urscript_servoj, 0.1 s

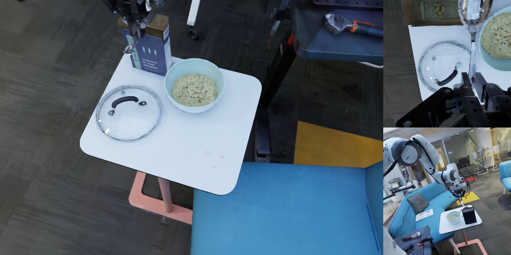R joints 3 42 32 -102 -28 138 -27, 562 346 221, 2 2 -100, -96 27 -1, 10. Camera 429 732 573, 3 -45 -89, -100 -7 1
servoj([0.0451, 0.7296, 0.5502, -1.7879, -0.4962, 2.4106, -0.4781])
rq_move(225)

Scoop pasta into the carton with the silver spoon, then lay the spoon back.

servoj([0.0531, 0.7286, 0.5378, -1.8257, -0.5121, 2.4207, -0.4632])
rq_move(254)
